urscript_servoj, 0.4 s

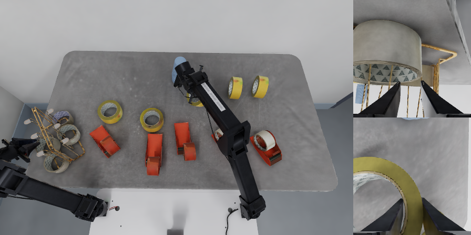R joints 28 141 139 -64 31 -45, 536 -111 122, 53 -28 -80, 75 -29 60, 19. L joints 69 131 101 -77 51 -73, 262 611 67, 64 -45 -62, 52 85 -7, 22. Camera 0 1 907, 42 -1 -91, 1 -100 1
servoj([0.4944, 2.4586, 2.4309, -1.1192, 0.5328, -0.7797]) # right
rq_move(199) # right
servoj([1.2033, 2.2840, 1.7567, -1.3406, 0.8823, -1.2708]) # left
rq_move(192) # left

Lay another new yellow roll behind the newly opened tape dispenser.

servoj([0.4748, 2.3486, 2.2503, -1.0468, 0.2420, -0.5660]) # right
rq_move(253) # right
servoj([1.2818, 2.1760, 1.8243, -1.5304, 0.8526, -0.9997]) # left
